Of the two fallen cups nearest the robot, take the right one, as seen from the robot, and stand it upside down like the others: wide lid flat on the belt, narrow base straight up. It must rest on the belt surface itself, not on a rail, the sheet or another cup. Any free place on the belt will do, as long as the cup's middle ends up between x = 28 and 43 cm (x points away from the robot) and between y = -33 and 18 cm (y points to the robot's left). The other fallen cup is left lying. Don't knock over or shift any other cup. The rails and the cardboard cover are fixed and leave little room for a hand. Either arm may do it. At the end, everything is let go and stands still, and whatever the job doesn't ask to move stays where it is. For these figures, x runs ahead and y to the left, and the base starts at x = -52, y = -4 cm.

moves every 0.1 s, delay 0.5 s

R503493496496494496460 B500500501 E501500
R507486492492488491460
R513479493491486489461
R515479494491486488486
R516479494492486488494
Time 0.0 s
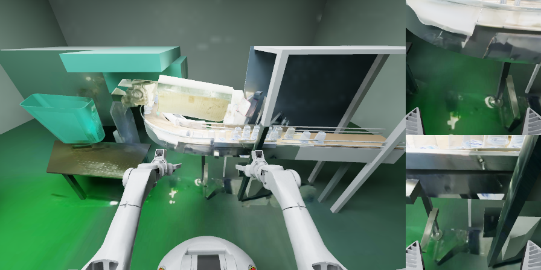C533 R564661410502560580600500497119e555605263 L457661415505563577600501492119e439605265 E500533

R517478494492486488500
R517478494491486489500
R517477495491486489500
R519476495492486488500
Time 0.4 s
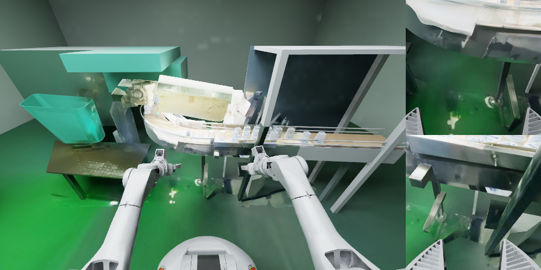C533 R564658406496569572599491515063e566604268 L457661415505563577600501492119e439605265 E500533

R522476495491487487500
R529472496491487485500e556431537
R535465501493488485500e541433533
R529461507495488488500
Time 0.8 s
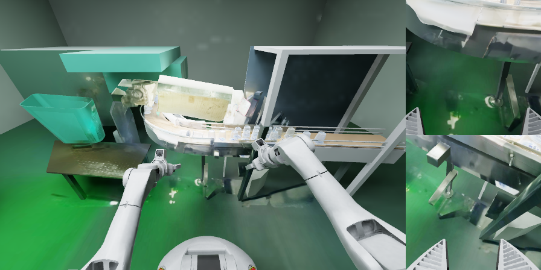C533 R567652401491579561590481538060e585597278 L457661415505563577600501492119e439605265 E500533

R518464506494487490500
R517464506494487490500
R513464506495486490500
R508472509499492494500
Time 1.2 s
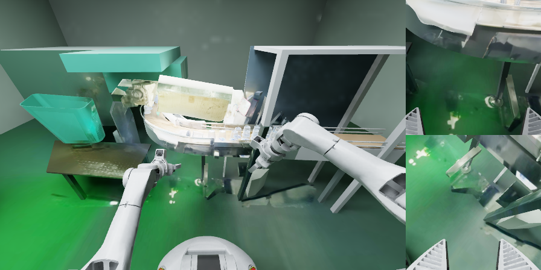C533 R570649394492589546576475561060e606577290 L457661415505563577600501492119e439605265 E500533

R503481512502498499500
R502494504
R502499501
hold
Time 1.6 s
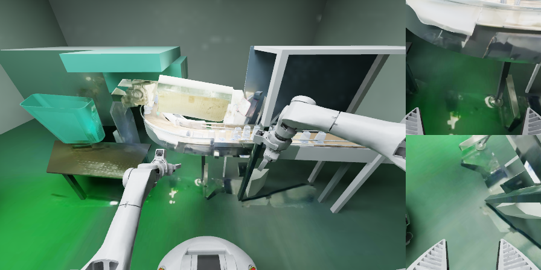C533 R577641390499595532558475578060e613558298 L457661415505563577600501492119e439605265 E500533

hold
hold
B505500506
B510501511
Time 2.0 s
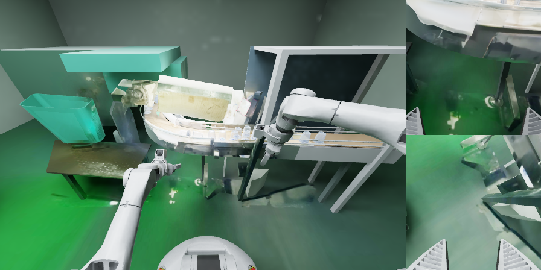C533 R579635392500595532554473580060e613552301 L457661415505563577600501492119e439605265 E500533

B515501516
B519502519
B521502519
B521503519
B521503519
B521503519
B522503519
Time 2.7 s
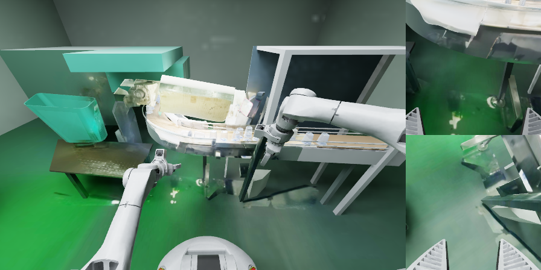C533 R578635393500595532553473580060e613552302 L457661416505563577600501493119e439605265 E500533

B522503519
B522503519
B522503519
B522503519
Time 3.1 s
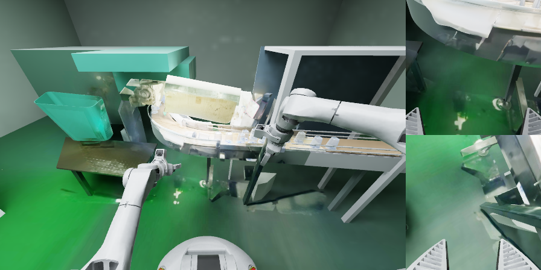C532 R577630395500595532553473581060e612547304 L455656417505563577600501493119e438599266 E500533

B522503519
B522503519
B521503520
B521503520
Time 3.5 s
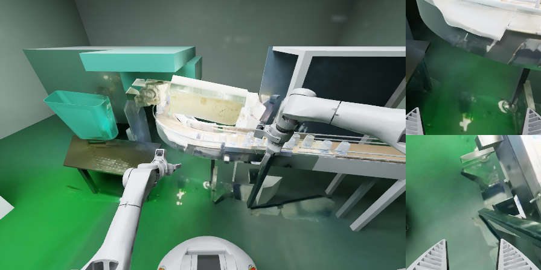C533 R574633390500595532553473580060e608550299 L452659413506563577600501492119e433602263 E500533

B521503519
B522503519
B522503519
B522503519
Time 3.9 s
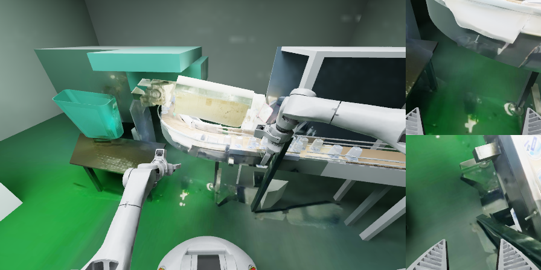C534 R580636391499595532552473581060e616553300 L458662413504563577600501493119e442606262 E500533

B522503519
B522503519
B522502519
B522502519
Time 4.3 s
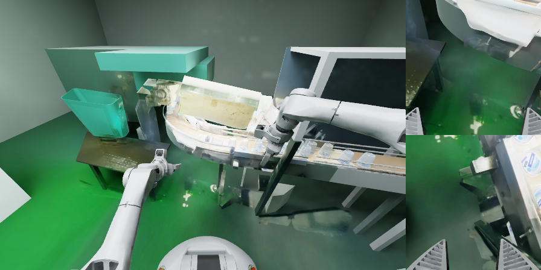C533 R577633392500595532553473580060e612550300 L456659414505563577600501493119e438602263 E500533

B522502519
B522503519
B522503519
B522503519
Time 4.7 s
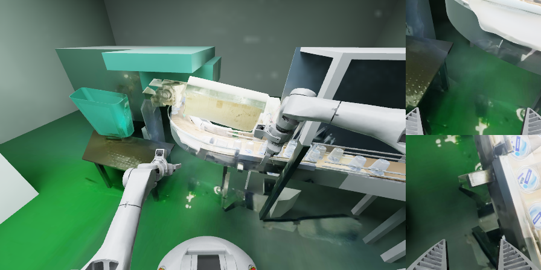C532 R576631393499595532552473581060e612548302 L454657415505563577600501493119e438601264 E500533

B522503519
B522503519
B522503519
B521503520
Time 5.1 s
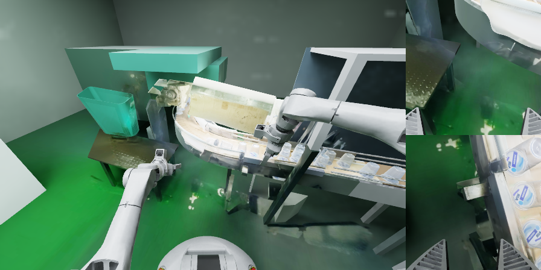C533 R575632394500595532553473580060e611549302 L454658416505563577600501493119e436602266 E500533

B521503519
B521502519
B522502519
B522502519
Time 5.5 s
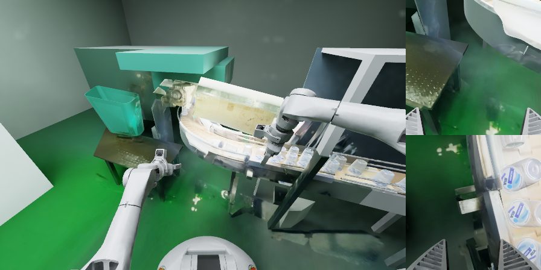C533 R574638393500595532553473581060e610555302 L453664415505563577600501493119e435607264 E500533

B522503519
B522503520
B522503519
B522503519
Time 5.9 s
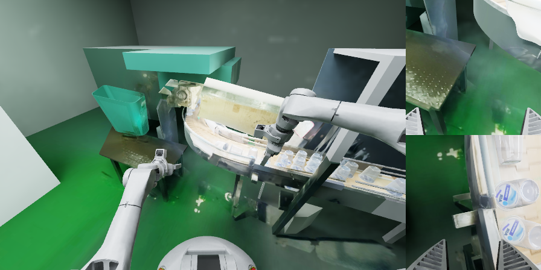C533 R577633393499595532552473581060e613551302 L455659414504563577600501494119e439603263 E500533

B522502519
B522502519
B522502519
B522502519
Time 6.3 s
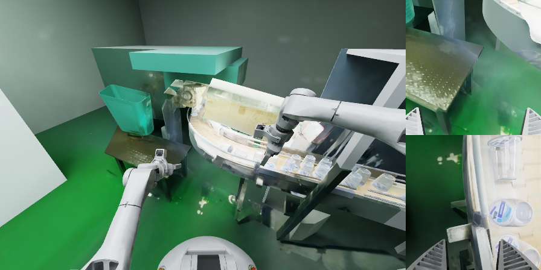C533 R577632391500595532554473580060e611550299 L456658415506563577600501491119e436602265 E500533

B522503519
B522503519
B522503519
B522502520
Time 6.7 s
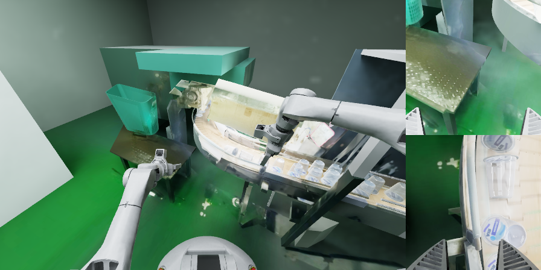C533 R578631394499595532552473581060e615548303 L456657414504563577600501494119e441600263 E500533

B522502519
B522502519
B522502519
B522502519
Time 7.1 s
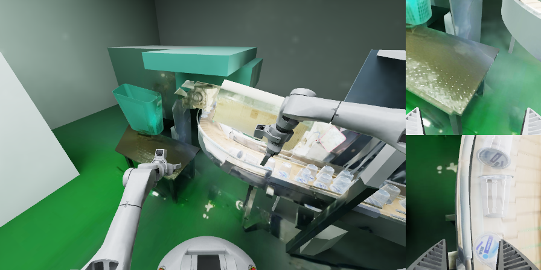C533 R580632393500595532552473581060e616549301 L458658414505563577600501493119e441602263 E500533

B517502514
B512501508
B508501504
hold
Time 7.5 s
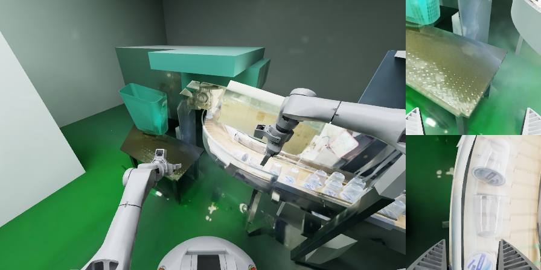C533 R574633393499595532552473581060e610550302 L452659414504563577600501494119e436602263 E500533

hold
hold
hold
hold
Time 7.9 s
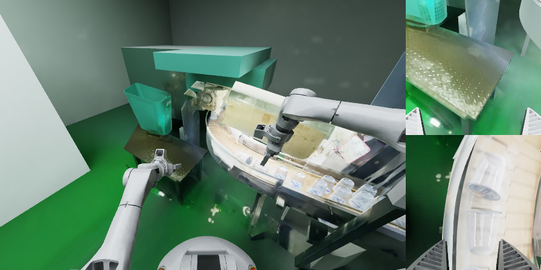C533 R576635389500595532553473580060e611553297 L455661412505563577600501492119e436605261 E500533

R502503504499501500500
R503507507498502500500
R502508510497501501500
R502509511497501501500
R502506511498501501500
R500506510498501501500
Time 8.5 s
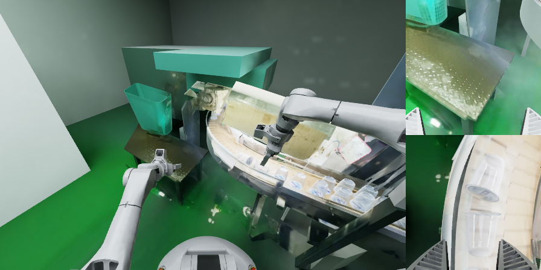C533 R578633398500595532553473580060e612550306 L456658420505563577600501492119e438602270 E500533

R502507511497501501500
R502509511497501501500
R501508512498501500500
R500507509498501500500
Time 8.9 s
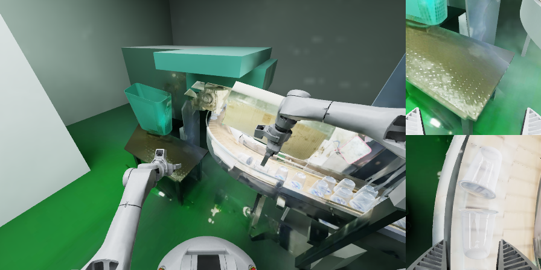C533 R580637401500596528556477580060e608550310 L456658420505563577600501492119e438602270 E500533

R499508506
R498510505
R498513502
R498513501
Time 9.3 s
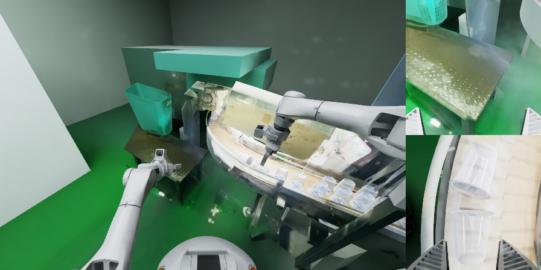C533 R582640405499597523558481580060e604550313 L456658420505563577600501492119e438602270 E500533

R499511502
R498508502
R498507502500501501500
R499507502499501503500e495499503
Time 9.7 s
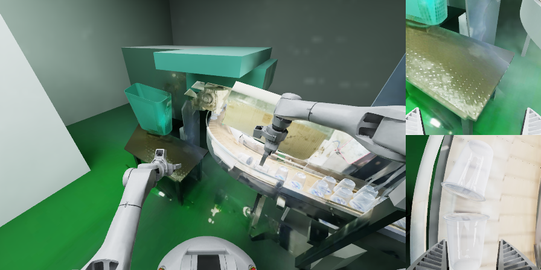C533 R582644408499598522558482579060e600551316 L456658420505563577600501492119e438602270 E500533

R498507502498501503500e494498504
R498503503
R496502502502501502500
R497504501503502502500
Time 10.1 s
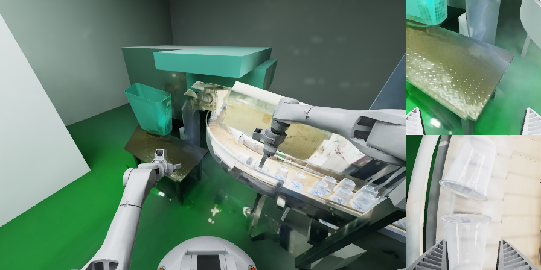C533 R582648408500598522559483579060e598553316 L456658420505563577600501492119e438602270 E500533

R501506499503503502500
R500506498503502501500
R501506497504502502500
R501506498504502503500
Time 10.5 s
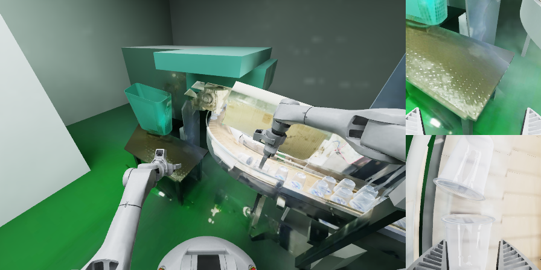C533 R583650409498598521560485579060e596553317 L456658420505563577600501492119e438602270 E500533

R503507497504502503500
R501505498503502502500
R501504498505502502500
R501503499507502503500
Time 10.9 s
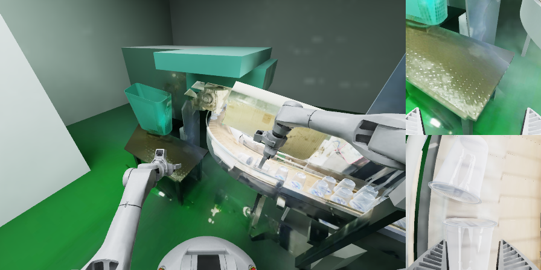C533 R583651411496596527562481576060e600555314 L456658420505563577600501492119e438602270 E500533

R503506495504501502500
R503505496504501504500
R501501500505501506500
R503502497503501504500
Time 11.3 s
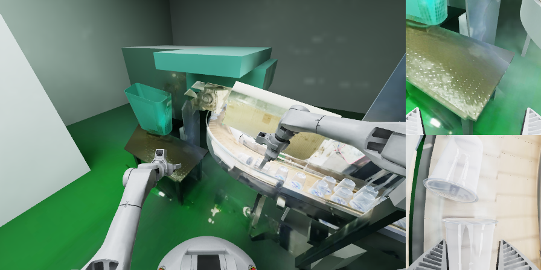C533 R583652411494594533564478573060e604558310 L456658420505563577600501492119e438602270 E500533

R501502497
R498500499
R497499500
R497499500
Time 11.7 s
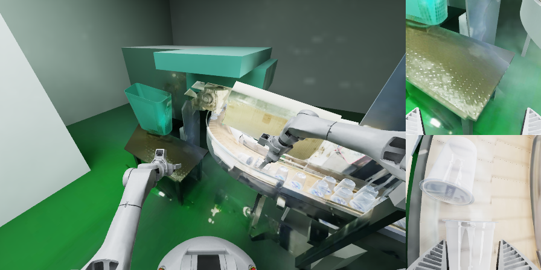C533 R584653411491591541567475570060e609560304 L456658420505563577600501492119e438602270 E500533

R497499500
hold
hold
hold
